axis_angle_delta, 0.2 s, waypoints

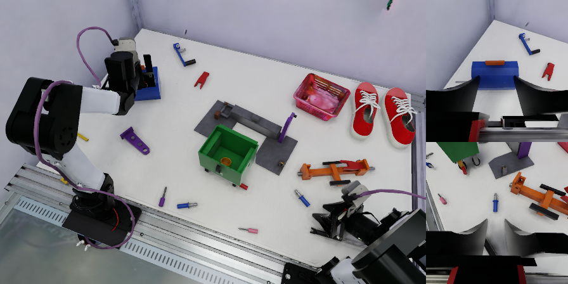R 189 -268 34, 49 78 -40, 83 -56 -8, 42. L 418 402 111, 86 40 -32, 43 -90 2, 84. Camera -153 -67 800, 50 17 -85, 33 -94 1

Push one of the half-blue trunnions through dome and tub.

right position: 0.0 0.0 0.0; rotation: 0.03 -0.99 0.15 0.2; gripper: 4.2
left position: 0.3 0.3 0.5; rotation: 0.55 -0.84 0.00 1.8
